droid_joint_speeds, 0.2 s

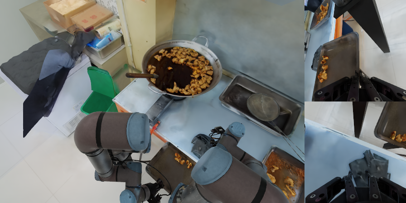R joints 89 -82 135 -142 -90 -22, 394 -182 107, -1 -1 -100, -36 93 0, 40. L joints -53 -76 156 -151 -57 -233, 14 -31 51, 55 -27 -79, -82 2 -58, 4. Camera -119 -67 1189, 42 34 -84, 63 -78 0

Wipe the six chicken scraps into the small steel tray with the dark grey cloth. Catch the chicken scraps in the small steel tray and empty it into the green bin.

[-0.75, -0.27, 0.00, 0.27, -0.01, -0.75, 0.46, 0.76, -0.72, 0.13, 0.05, 0.19, 0.91, 1.00]
